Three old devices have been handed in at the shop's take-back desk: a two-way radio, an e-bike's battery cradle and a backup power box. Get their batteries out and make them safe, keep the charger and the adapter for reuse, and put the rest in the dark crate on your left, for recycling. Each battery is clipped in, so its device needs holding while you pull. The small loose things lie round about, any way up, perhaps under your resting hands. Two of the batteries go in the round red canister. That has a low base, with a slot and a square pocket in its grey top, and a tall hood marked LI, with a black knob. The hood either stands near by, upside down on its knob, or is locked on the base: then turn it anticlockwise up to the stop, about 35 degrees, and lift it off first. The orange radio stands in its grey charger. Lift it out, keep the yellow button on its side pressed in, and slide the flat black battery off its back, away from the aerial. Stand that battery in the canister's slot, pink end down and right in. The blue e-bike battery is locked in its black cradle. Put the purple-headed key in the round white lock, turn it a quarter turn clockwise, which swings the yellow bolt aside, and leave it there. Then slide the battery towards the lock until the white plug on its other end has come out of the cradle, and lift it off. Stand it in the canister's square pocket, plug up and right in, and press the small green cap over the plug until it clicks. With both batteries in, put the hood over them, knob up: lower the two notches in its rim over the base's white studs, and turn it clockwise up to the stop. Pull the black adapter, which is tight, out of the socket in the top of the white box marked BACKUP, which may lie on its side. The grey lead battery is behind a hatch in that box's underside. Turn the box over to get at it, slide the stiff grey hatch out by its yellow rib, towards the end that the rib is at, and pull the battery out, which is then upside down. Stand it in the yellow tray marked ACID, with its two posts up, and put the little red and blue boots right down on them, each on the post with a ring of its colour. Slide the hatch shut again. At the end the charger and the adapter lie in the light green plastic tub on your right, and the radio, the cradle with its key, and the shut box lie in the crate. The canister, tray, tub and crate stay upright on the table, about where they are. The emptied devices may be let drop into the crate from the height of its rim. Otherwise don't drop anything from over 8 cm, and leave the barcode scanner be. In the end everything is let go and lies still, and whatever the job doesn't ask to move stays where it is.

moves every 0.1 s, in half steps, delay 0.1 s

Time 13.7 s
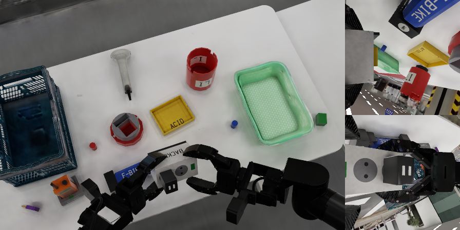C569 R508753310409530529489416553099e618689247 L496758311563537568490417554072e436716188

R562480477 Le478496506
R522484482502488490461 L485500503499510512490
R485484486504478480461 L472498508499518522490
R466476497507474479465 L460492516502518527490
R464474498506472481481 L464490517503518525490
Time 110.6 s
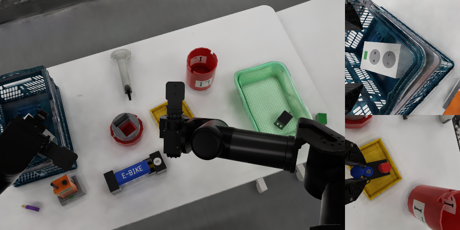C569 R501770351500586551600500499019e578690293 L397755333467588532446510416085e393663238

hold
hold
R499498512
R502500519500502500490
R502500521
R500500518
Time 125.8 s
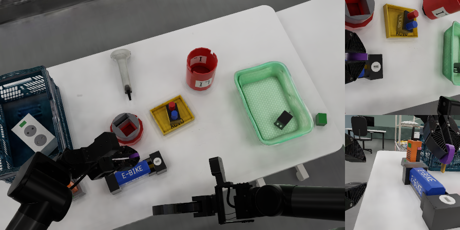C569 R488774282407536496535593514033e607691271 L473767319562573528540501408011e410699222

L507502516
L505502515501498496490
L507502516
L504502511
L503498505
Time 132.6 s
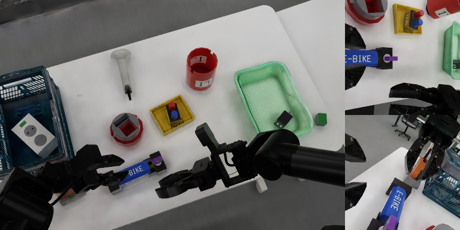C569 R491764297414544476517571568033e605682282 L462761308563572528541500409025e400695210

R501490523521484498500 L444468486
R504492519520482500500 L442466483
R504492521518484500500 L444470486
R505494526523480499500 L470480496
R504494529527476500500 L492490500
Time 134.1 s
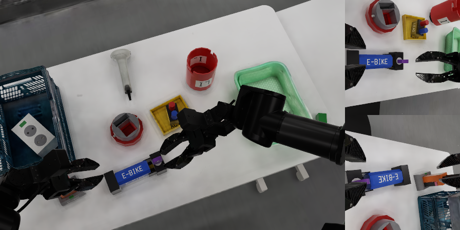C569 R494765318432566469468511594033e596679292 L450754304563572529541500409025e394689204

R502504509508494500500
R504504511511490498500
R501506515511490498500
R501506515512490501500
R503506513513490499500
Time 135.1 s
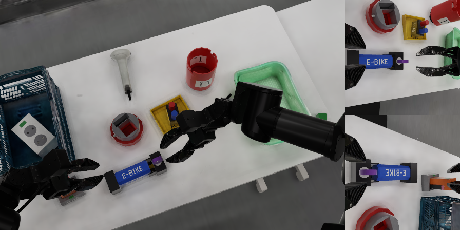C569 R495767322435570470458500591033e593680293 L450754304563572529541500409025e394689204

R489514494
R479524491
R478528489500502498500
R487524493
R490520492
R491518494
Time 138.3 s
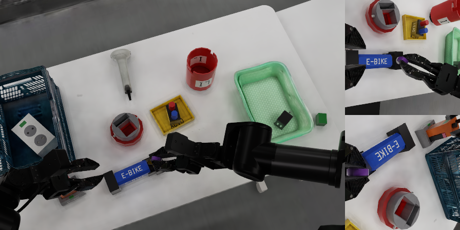C569 R487775320431571518525500597011e599687283 L450754304563572529541500409025e394689204

R504502499500538500490e505528466
R502502498500538500490
R500502498498538500490
R500502498498538500490
R500502498500536500490
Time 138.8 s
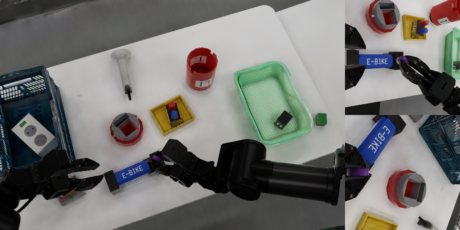C569 R488775320442571540557500582011e599693277 L450754304563572529541500409025e394689204

R500502498500536502490
R500502498498538502490
R500502500498536500490
R500502500498532500490
R500502500500530502490
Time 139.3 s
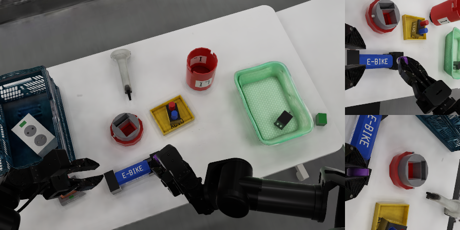C569 R488775320458571556580500560011e594701270 L450754304563572529541500409025e394689204

R500502500500530502490
R500504500500530500490
R500504502498530500490e465534464
R500502502498530500490e463532461
R500502500498530502490
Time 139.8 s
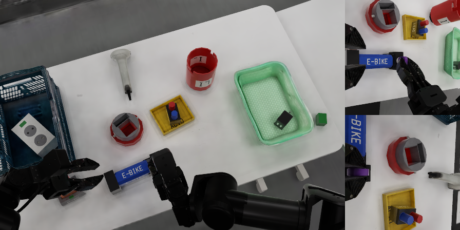C569 R488775320474571566593500537011e587708263 L450754304563572529541500409025e394689204

R500502500500518502490
hold
hold
R502502502
R502502502
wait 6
R502502500500500498516
R502502500500500498516
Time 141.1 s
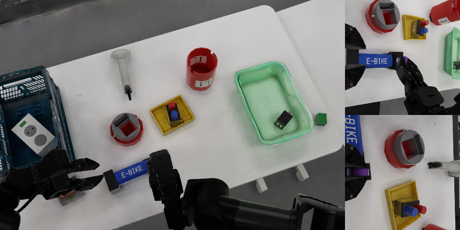C569 R488776320479571567596501530012e583711260 L450754304563572529541500409025e394689204

R500502500500500500513
R496496499500500502506
R496496499
R498496500
hold
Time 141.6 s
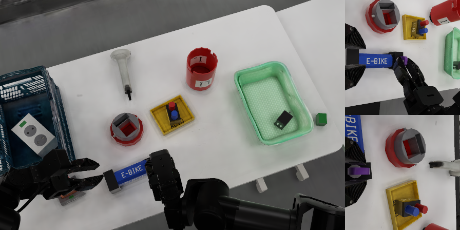C569 R488776320479571567596501529025e584710260 L450754304563572529541500409025e394689204

hold
R512468474500498498540
R522436445500496498540
R528438465497480495540
R536456495494466490531
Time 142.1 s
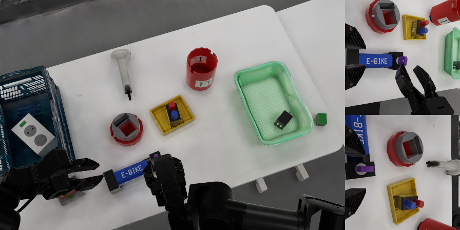C569 R492768312476573564594499535064e590706261 L450754304563572529541500409025e394689204

R545456530498464489520
R538456531498464489511
R535464528498462489500
R531468529498462489500
R529474527497464487500e527448536
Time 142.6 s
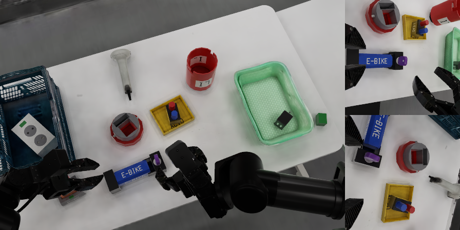C569 R502760317464579550576493565083e603692273 L450754304563572529541500409025e394689204

R524478523497464487500
R516484522496464489500
R514488521498466489500
R510496519499466487500
R509500516497464487500
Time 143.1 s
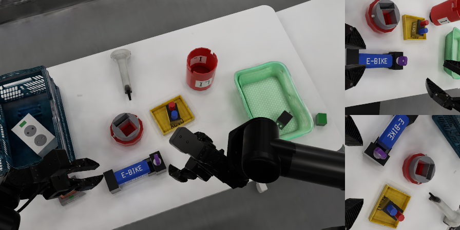C569 R506758320459584534549489586083e606682281 L450754304563572529541500409025e394689204

R503504515495464487500
R501506515497464487500
R494510509496464489500
R491516504495464487500
R485522503495464487500
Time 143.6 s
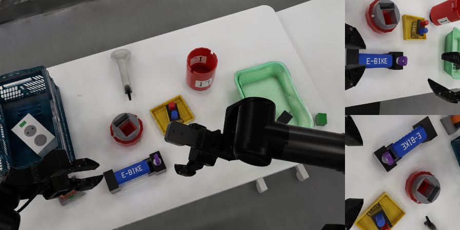C569 R505760322460590516517490598083e600677290 L450754304563572529541500409025e394689204

R481524504497462487500
R477530501497462487500
R472534498495464487500
R470536496494466489500
R474534498496472489500
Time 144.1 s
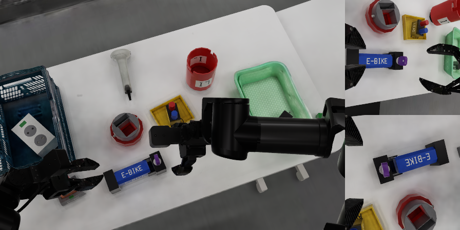C569 R498767321467594499483495598083e590675298 L450754304563572529541500409025e394689204

R480530500498478491500
R487516501499488496500
R491514502499490496500
R489514502499488496500
R488514499499488496500
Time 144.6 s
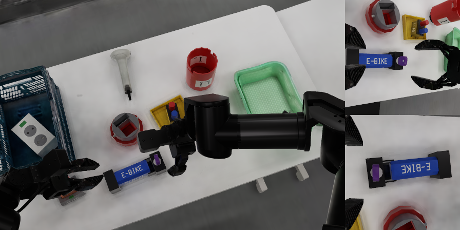C569 R494772321472596493469498595083e581674302 L450754304563572529541500409025e394689204

R492512500499490496500
R490510500498490498500
R492510500500492498500e484508501
R491512502501492496500
R493510496498494498500
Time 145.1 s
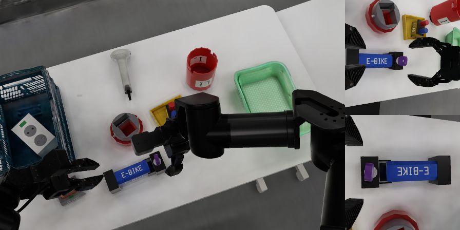C569 R491775321475596490462499592083e577675303 L450754304563572529541500409025e394689204

R498504500
hold
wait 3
R496520501
R492536500
R493540494
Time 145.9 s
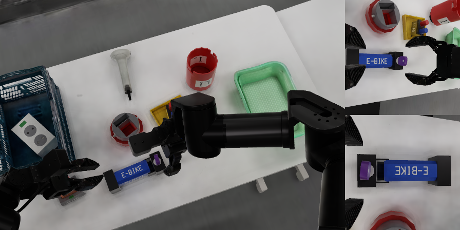C569 R490778321475596490461499592083e574676303 L450754304563572529541500409025e394689204

R497530495
R495524495
R495522495
R495520493
R497518495
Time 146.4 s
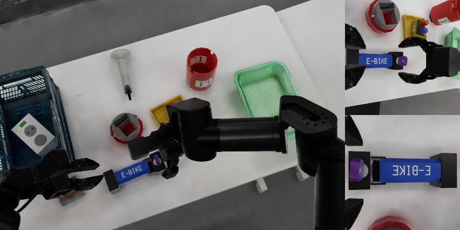C569 R489784320476596490461500592083e571679302 L450754304563572529541500409025e394689204

R497518495
R497518495
R497516495
R499510496500500498460
R501504496500500498460
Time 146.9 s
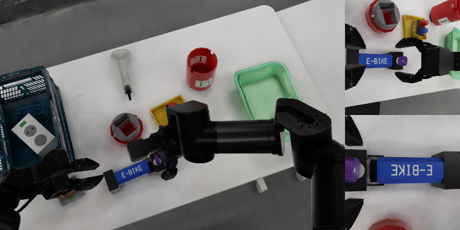C569 R488787320476597490461500592078e569681301 L450754304563572529541500409025e394689204

R498502498500500500460
R498500498500500500460
R498500498500500500460
R498500498500500500460
hold
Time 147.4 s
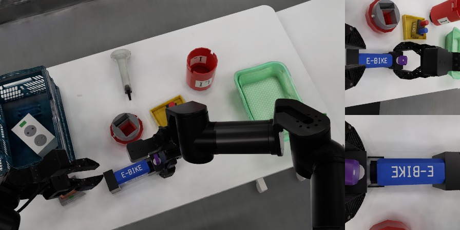C569 R488787320476597490461500592061e570680301 L450754304563572529541500409025e394688205

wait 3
R498470500 L506474510507512506539
R498440500 L514446519515526514539
R500416510498492502490 L521428527521530517531
R502408519497486503490 L521430525521530517513
R513412527495478505490 L522432523521532517500
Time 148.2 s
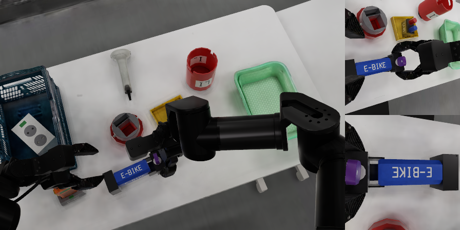C569 R490775319477596486457503590061e573675304 L452743308560575526523515404064e392685209

R521420527491470504490 L522432523521530517500
R528422533491468502490 L522436521519530518500
R527422536491468502490 L522440519519530518500
R527422536491468504490 L522444519521530517500
R527422536491468504490e509476506 L521448515521532517500
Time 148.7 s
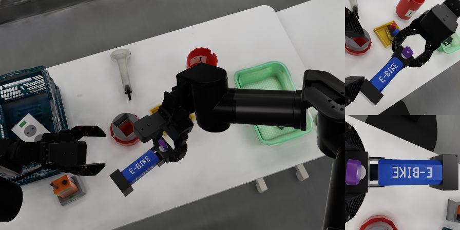C569 R495756323481593470432510572061e577664307 L457727314555580524493533406064e392681218

R529424537491468502490e501480504 L524456511519532516500
R525422536491468504490 L524460511519530516500
R523422536491470504490 L523464509519528518500
R521422533491472504490 L521466509519528518500
R511448525495482503490 L516478503512518511500
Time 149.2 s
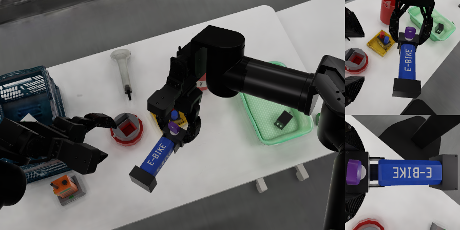C569 R503739329491589456413515548061e576659309 L463716317548584524463545419064e392677225

R511448525495482503490 L514482503510518510500
R518436520491472502490 L518478502515524514500
R511446525495482503490 L516480503512518509500e509500516
R501474516 L516484501512520511500e509500516
R501492506 L522480503515526516500
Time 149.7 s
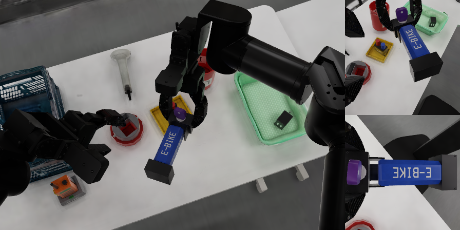C569 R506729333497587451407516534061e571656310 L467712317545586526446549432064e394675230

R499492504e497476503 L524476503519530518500
R499492504e497472505 L524480501519530516500
R503492507 L525484497519528516500
R503494505 L527486498519528518500
R500496502 L530488494521530519500
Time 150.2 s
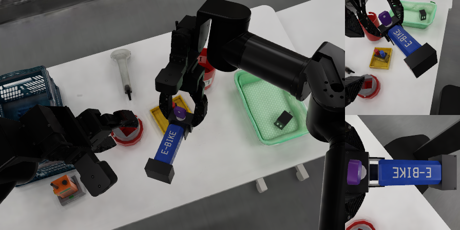C569 R506728333497587451407515533061e570654311 L474706318539587530423548458064e396672236

L528490494521532519500
Re497478503 L529494490519532516500
Re497476503 L531496490519530516500
R503498503 L532504486519530518500
L534506485519530518500
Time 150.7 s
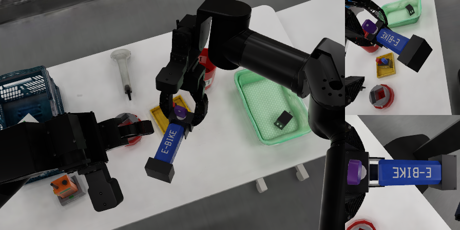C569 R506728334497587451407516534061e570652311 L481705316533587536409540489064e398670241

L535510481519530516500
L535514479519532516500
L533516479517528516500
Re495482503 L526514483514524513500
Re493482503 L522512484510520510500
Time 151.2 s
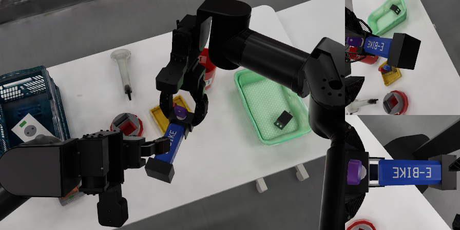C569 R506728333496587451407515534061e569651311 L489708312531586542405526518064e401669244

R503500505 L512506492507510508500
L512506492505510505500
L510506492507510506500
L512508490507512506500
L515508489507512506500
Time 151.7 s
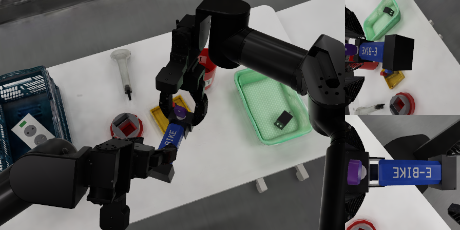C569 R506728333497587451407516534061e568649311 L492709310530584544406519528064e402669246

L512508490507510508500
Re496484501 L512506492505510505500
Re496484501 L505504495502506502500
R504500501
Le504508501
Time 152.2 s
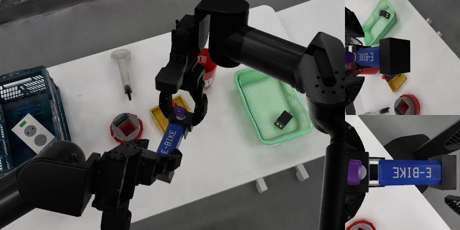C569 R506728334497587452407516534061e568648312 L494710309530584545407515534064e403669247

Le504510501
hold
hold
hold
hold
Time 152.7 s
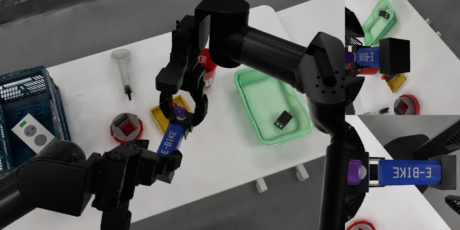C569 R506728333497587451407516534061e568648312 L494710309530584545407515534064e403671246

hold
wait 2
L502512492507498497500
L501524486513496495500
L507536487510498494500
L513536499505500495500
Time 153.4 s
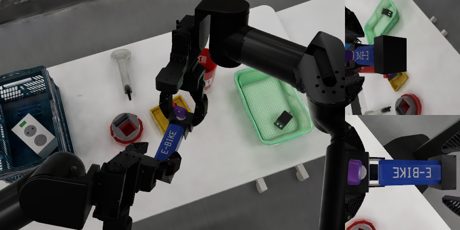C569 R506728333497587451407515534061e568647312 L494714308531580551407515534064e403675243

L514536511
L515538516
L513532517
L510526512
L507520508
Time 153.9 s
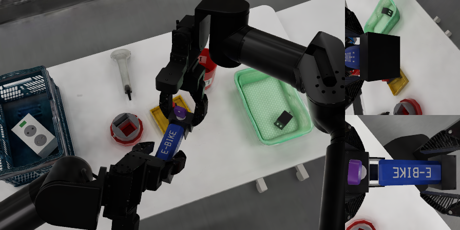C569 R506728333497587451407515534061e568647312 L497721312532579552407516533064e405679242

L507518506
L503510503500500500460
L502506500500500500460
L500502500500500500460
L500502498500500500460
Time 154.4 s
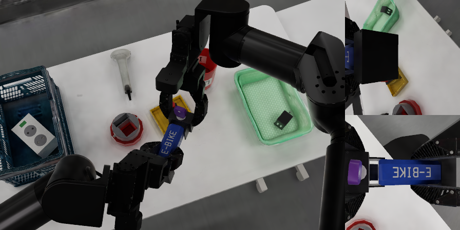C569 R506728333497587451407515534061e568647312 L497723312532579552407516533040e406680242

L500502498500500500460
L500502498500500500460
L505502507
L507504516
L508504520
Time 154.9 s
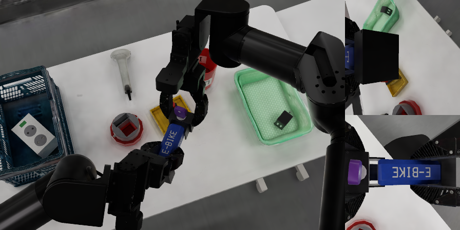C569 R506728333497587451407516534061e568647312 L498723314532579552407516533041e406680243

L506504520
L504502511
L501500504
L498500500
L497500497
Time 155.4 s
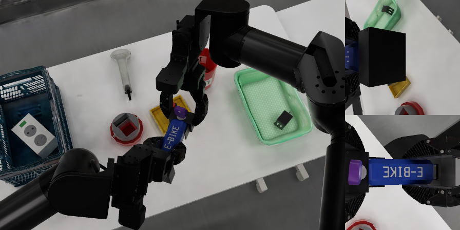C569 R506728334497587451407516534061e568647312 L499724316532579552407516533041e408680245

L496488499
L498480502
L496462507
R502502502 L495448513
R502502502 L496436518
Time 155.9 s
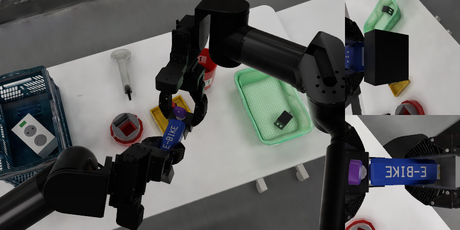C569 R506728333497587451407515534061e568647312 L498719316532580551407516533041e407678246

L494434517
R504502501 L495456513
L496480509
L499494504
L500496502
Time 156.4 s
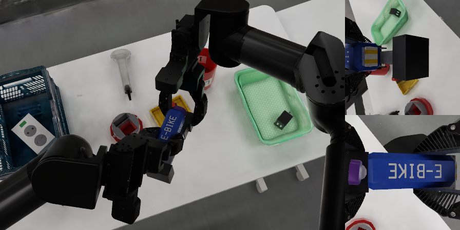C569 R506728334497587451407515534061e568647312 L497711318532579552407516533041e407673248

L500494502
L502494502
L502496502
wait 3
L473488490493488492490
L449480479485476483490
L438476476484472478490
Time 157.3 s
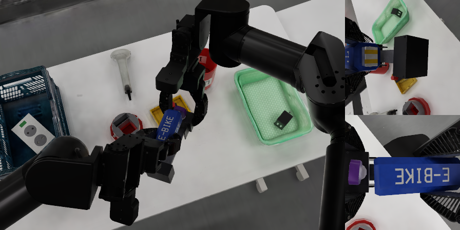C569 R506728334497587451407515534061e568647312 L492708316532580551406523525041e403673244

L442476473484472480490
L440476473484472480490
L441476471484472480490
L440480473484470480490
L446480476484472480490
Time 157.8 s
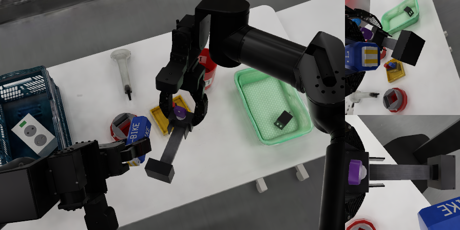C569 R506728334497587451407515534061e568647312 L477702309535581547409541496041e393673230

L447488478484472480490
L450490483484470480490
L456498484484472478490
L460502487484472478490
L463508490482472480490e491508455
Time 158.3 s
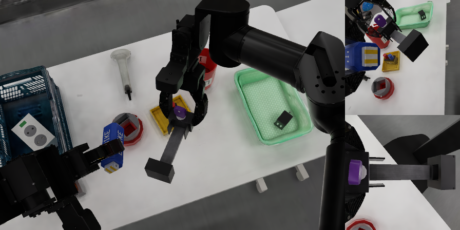C569 R506728334497587451407515534061e568647312 L465700305538581544423554467041e387672216

L469510493484472480490e494508462
L469514493484470480490
L469516493482472480490
L471518494482472480490
L469520500484470480490
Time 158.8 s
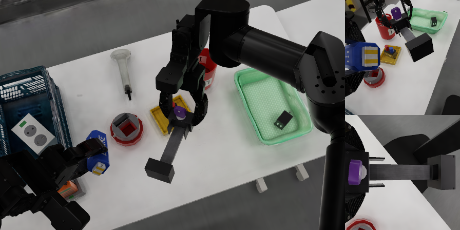C569 R506728334497587451407515534061e568647312 L457703303541581542445559441041e385672207

L476524499484472480490
L478526499482472478490
L479530504482472478490
L478534508484470480490
L484538509484470480490
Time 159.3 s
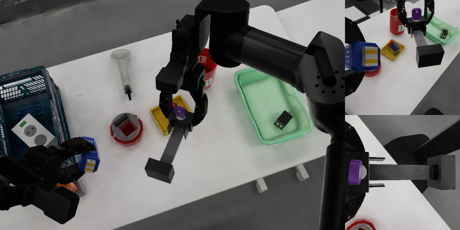C569 R506728334497587451407515534061e568647312 L451710304545579542474557422041e384673202

L486540507482472480490
L488540510482472480490
L487540512482472480490
L491546512484472480490
L492550517484470480490
